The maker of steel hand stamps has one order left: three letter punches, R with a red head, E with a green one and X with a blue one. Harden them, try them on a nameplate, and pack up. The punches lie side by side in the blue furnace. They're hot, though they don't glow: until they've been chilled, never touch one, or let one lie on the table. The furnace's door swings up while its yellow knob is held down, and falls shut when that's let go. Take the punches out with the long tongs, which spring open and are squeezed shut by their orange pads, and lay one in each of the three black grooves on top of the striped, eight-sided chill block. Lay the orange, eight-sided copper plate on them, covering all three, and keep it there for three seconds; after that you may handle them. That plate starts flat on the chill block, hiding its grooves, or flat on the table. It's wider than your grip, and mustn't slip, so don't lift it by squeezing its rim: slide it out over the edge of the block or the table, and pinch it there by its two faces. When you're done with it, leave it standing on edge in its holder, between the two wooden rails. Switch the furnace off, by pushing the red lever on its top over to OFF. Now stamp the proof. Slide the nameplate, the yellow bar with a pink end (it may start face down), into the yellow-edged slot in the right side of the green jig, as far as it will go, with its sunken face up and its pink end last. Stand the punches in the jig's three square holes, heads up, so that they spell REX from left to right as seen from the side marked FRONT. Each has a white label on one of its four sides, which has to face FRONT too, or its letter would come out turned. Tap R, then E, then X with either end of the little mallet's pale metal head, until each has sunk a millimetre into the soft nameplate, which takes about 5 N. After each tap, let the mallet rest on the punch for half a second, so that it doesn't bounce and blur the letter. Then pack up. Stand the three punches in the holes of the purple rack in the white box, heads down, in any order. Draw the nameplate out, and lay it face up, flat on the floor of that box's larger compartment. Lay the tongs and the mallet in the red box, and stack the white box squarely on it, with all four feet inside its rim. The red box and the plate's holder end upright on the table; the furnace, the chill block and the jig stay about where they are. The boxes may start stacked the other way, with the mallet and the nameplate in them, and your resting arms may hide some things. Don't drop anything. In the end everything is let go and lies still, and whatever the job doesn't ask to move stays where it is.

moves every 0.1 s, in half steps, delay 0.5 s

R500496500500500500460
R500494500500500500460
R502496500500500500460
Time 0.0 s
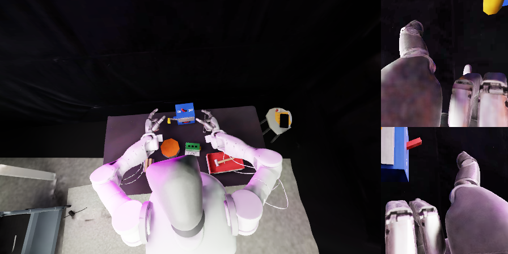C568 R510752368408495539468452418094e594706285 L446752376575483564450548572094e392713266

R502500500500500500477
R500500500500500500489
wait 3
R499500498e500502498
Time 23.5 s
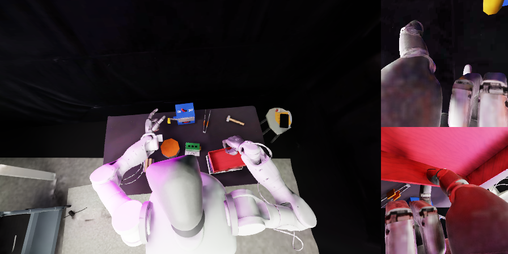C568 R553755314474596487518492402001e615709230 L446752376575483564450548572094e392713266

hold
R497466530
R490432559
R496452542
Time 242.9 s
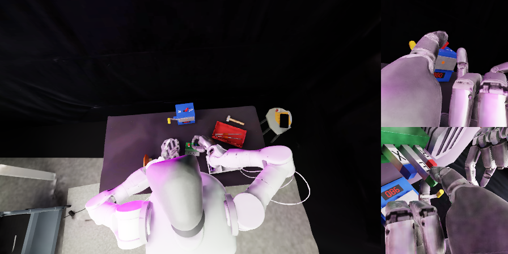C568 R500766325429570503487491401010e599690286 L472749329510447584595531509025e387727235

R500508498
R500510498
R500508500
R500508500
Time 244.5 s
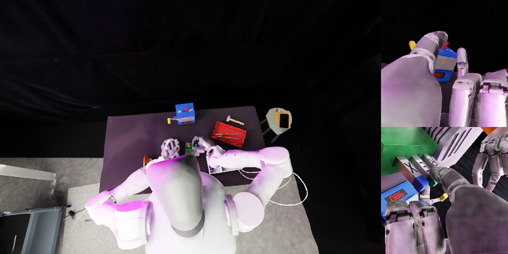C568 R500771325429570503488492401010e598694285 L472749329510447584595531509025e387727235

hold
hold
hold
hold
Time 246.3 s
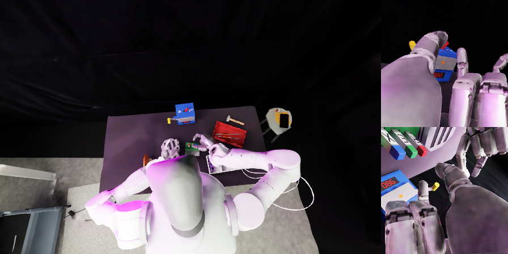C568 R502758325428570503487492401026e604689281 L472749329510447584595531509025e387727235

R491488566521488489500e487516513
R490484586526488484500e482522516
R496482602527490480500e477528517
R507480617528494476500e474532516
R521480626527500473500e472536516
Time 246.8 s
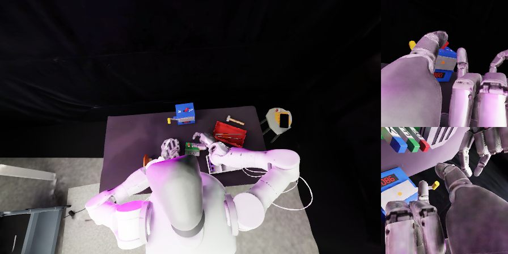C568 R502757328430571505489496401026e603690281 L472749329510447584595531509025e387727235

R542484633523506471500e468540515
R567492633516512467500e466544513
R592504625508520467500e465546508
R616522610499528469500e466548504
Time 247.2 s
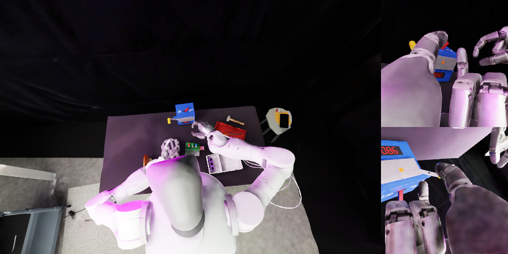C568 R502754349440578514498516401026e599694284 L472749329510447584595531509025e387727235

R634544585491532469500e465548502
R647564557480534471500e467546498
R650584525473536475500e468544495
R643596495468536480500e471540491
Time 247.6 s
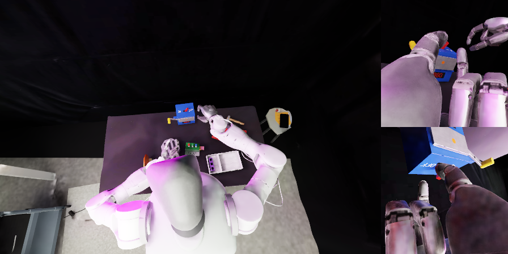C568 R514752378461587530498532405026e592703287 L472749329510447584595531509025e387727235

R630602471465532483500e473536492
R609596456466528488500e478532491
R582584450469522493500e481526491
R556564456477516494500e487518493
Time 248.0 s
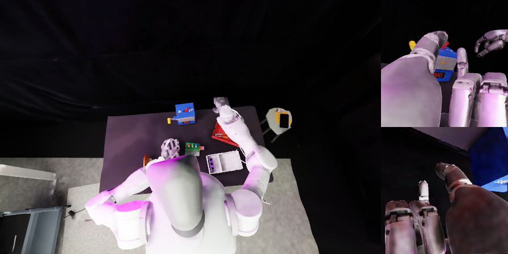C568 R544762394490596527481525405026e585712287 L472749329510447584595531509025e387727235

R532538471486508497500e493510494
R511514488e499504498
hold
hold
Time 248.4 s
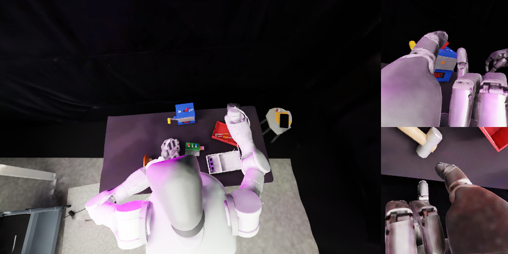C568 R570781387505600503461505408026e580720285 L472749329510447584595531509025e387727235

hold
hold
R498502500
R498504500
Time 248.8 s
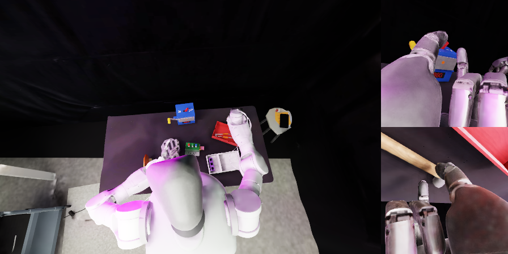C568 R575788382507600494456498410026e579722285 L472749329510447584595531509025e387727235

R498508500
R498508500
R498506500
R500506500500498500500e507492504
R500504500e509490504
R504502501
R500506500
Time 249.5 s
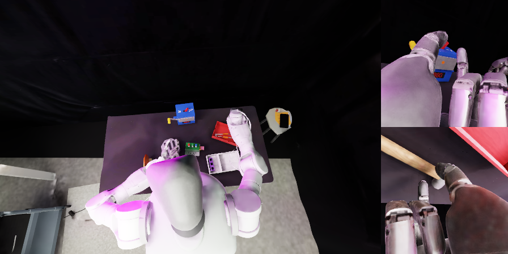C568 R575789382507600494456498410026e579722285 L472749329510447584595531509025e387727235

R500508500
R500506500
R500506500
R500506500
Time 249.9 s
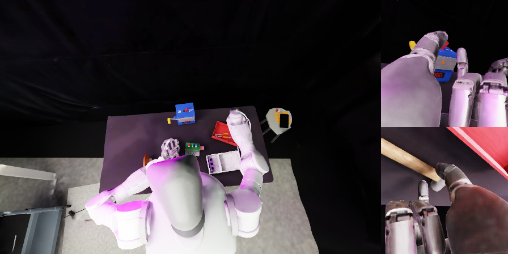C568 R575790382507600494457498410026e579721285 L472749329510447584595531509025e387727235

R500506500
R500506502
R498506501
R498506500
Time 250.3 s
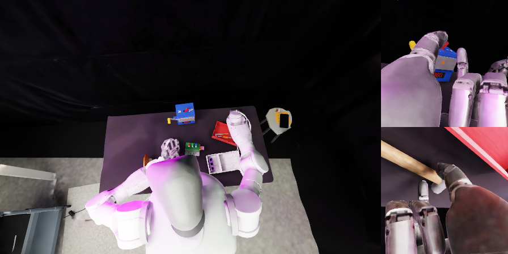C568 R575791382507600494457498410026e579721285 L472749329510447584595531509025e387727235

R500508500
R500508500
R500502500500498500473
R500500500500500500472
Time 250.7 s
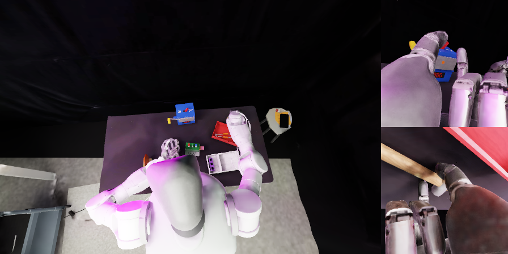C568 R575792382507600494457498410026e578721286 L472749329510447584595531509025e387727235

R500500500500500500490
R498500500500500500490
R500500500500500500490
hold
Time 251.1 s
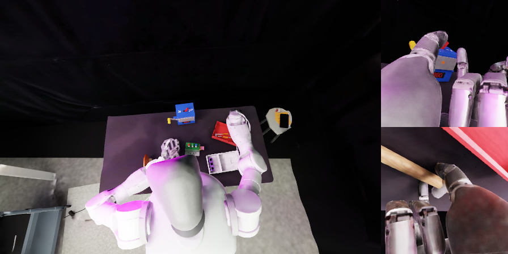C568 R575793382507600494457498410020e577721286 L472749329510447584595531509025e387727235

hold
hold
L498502500501498504500e499500496
L489504502502492519500e500504484
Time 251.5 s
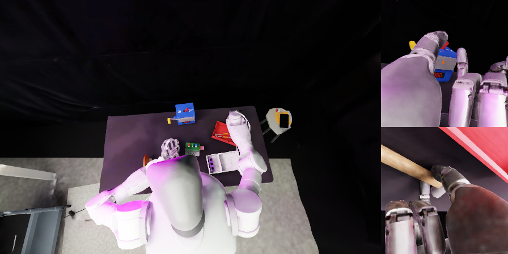C568 R575793382507600494457498410013e577721286 L472749329510447584595531509025e387727235

L472504504504482536500e500506467
L452502505507472549500e500506455
L433496505511464558500e500504449
L417484503516458561500e500502449
L414474500517458558500e499498452
L425470497515466549500e499496463
L451478497509478531500e500496475
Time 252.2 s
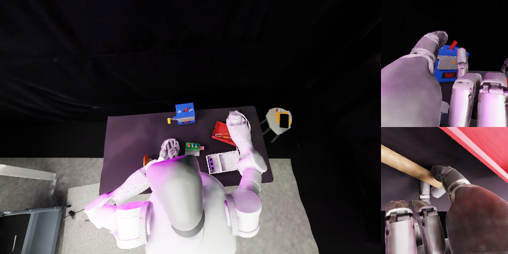C568 R575793382507600494457498410013e577721286 L468750330512447584586548518025e387728231

L480492497504492511500e500498490
L496498499
hold
hold
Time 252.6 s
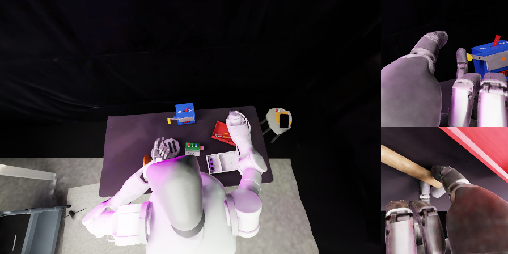C568 R575793382507600494457498410013e577721286 L451747331512443581550574545025e387728221

hold
R500476500
R500450500
R502434499
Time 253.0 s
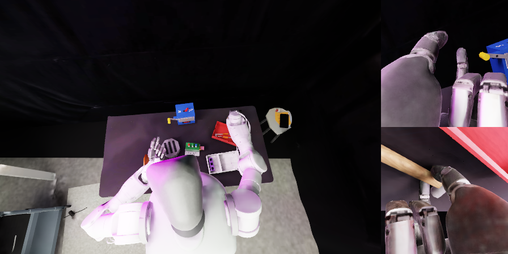C568 R575793382507600494457498410013e578721286 L446745331512442580540577550025e387727218

R502426499
R504424499
R504422499
R502422500
R502422500
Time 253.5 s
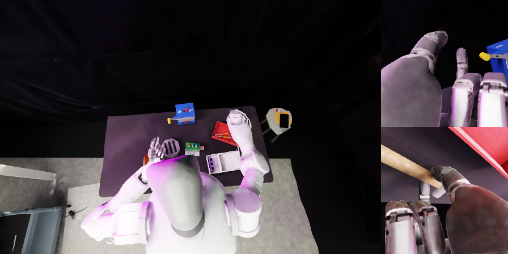C568 R574786382507600494457497410013e581720285 L446745331512441580540577550025e387727218

R502456500
R502488500
hold
hold
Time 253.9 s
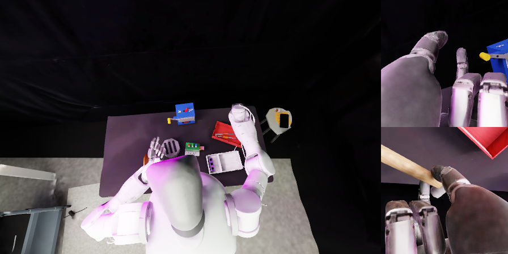C568 R574770382507600494457497410013e586717284 L446745331512441580540577550025e387727218

R498502500500500502490e500500498
R484504500503498507490e501502496
R463506501505496514490e501506494
R445506499508496520490e502510492
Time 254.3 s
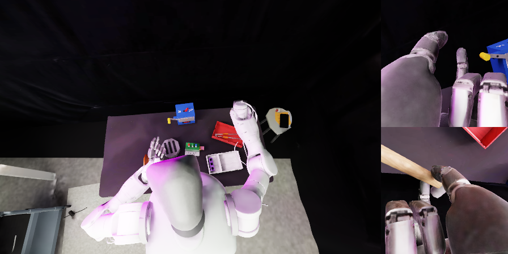C568 R575762382507600494457498410013e588715284 L446745331512441580540577550025e387727218

R431506498510494527490e503512488
R417504497511494533490e503514486
R403500491511496540490e504516484
R395494485512498544490e505518481
R392490478509498549490e505520479
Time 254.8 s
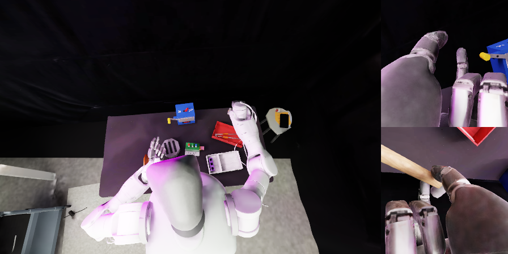C568 R569763382500600497459497409013e588716283 L446745331512441580540577550025e387727218

R391482472506500553490e503520478
R391474466505504557490e506520475
R397468459500510560490e506520473
R406466455495512563490e505520470
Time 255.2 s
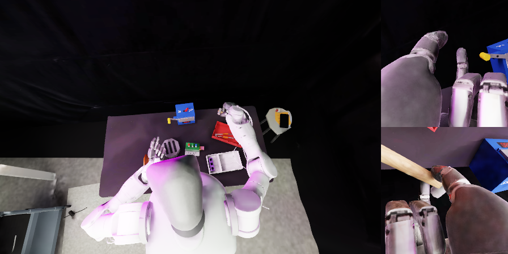C568 R550763381473596505464494407013e588719280 L446745331512441580540577550025e387727218

R415464451492514562490e505520470
R426462448486518560490e505518470
R437466446477520560490e505518468
R447472446472520557490e505518468
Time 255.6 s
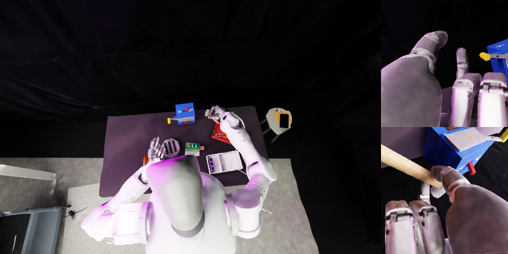C568 R526758374437577510466484407013e589723275 L446745331512441580540577550025e387727218

R458478445467522554490e505516468
R466486445464522549490e505514468
R473496442459522544490e505512468
R475502439455520541490e505512468
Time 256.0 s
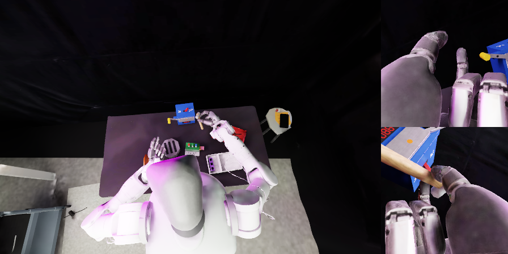C568 R508749364410541514468460414013e591727269 L446745331512441580540577550025e387727218

R478508437454518536490e505510468
R482514438454516530490e505508472
R482516436453514526490e505508472
R482518436456512520490e504506474
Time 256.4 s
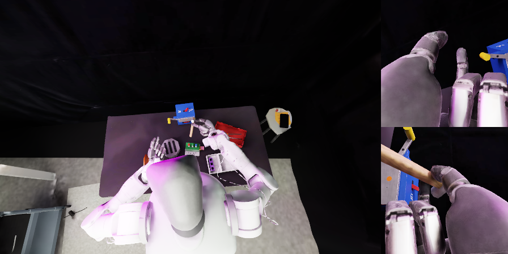C568 R499743352403508524477429433013e592731262 L446745331512441580540577550025e387727218

R484518439459508517490e503506478
R487516441464506514490e503504480
R490512448469504511490e502502482
R491510459475504509490e501502486
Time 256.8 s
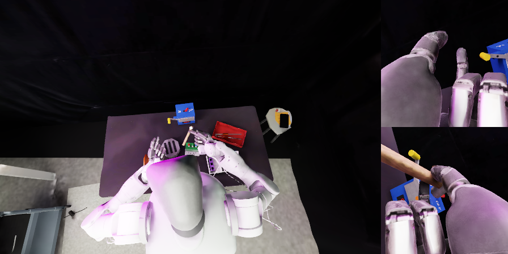C568 R495743340407494536492407464013e593733256 L446745331512441580540577550025e387727218

R493508470483502504490e500502492
R496504483489500502490e501500496
R498502491e500500498
hold
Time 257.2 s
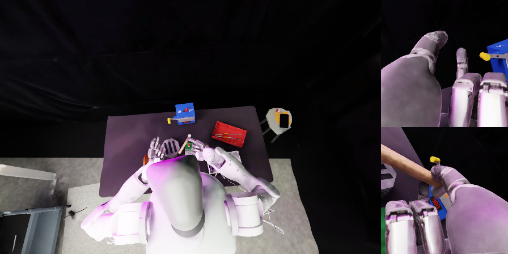C568 R492746328410495543502400493013e593734251 L446745331512441580540577550025e387727218

hold
hold
hold
R501516502e499502496
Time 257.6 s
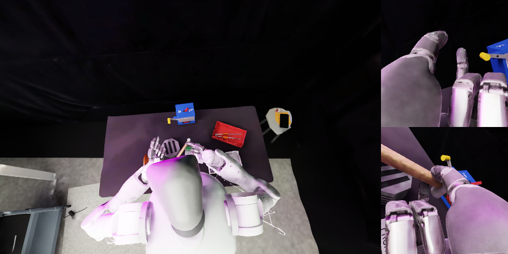C568 R491747323411497545505400504013e593734249 L446745331512441580540577550025e387727218

R500544502e496504491
R499550498e496506491
R499526498e499502494
R500504500
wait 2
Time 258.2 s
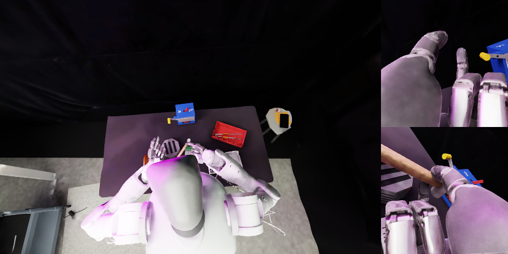C568 R491750324411497545505400504013e593734249 L446745331512441580540577550025e387727218

hold
hold
R500504500500502500490
R498508500499504498490
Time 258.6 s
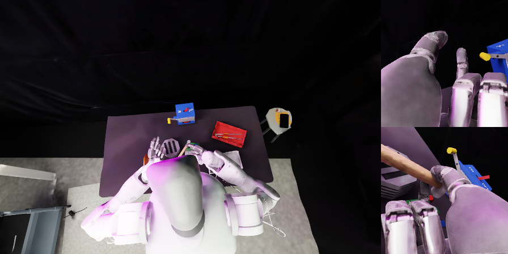C568 R491755323411497545505400504013e593735248 L446745331512441580540577550025e387727218

R498508500
R500506500e512486519
R500508500e515482522
R502508500
R500506500
R500506500
R500504500e507490512
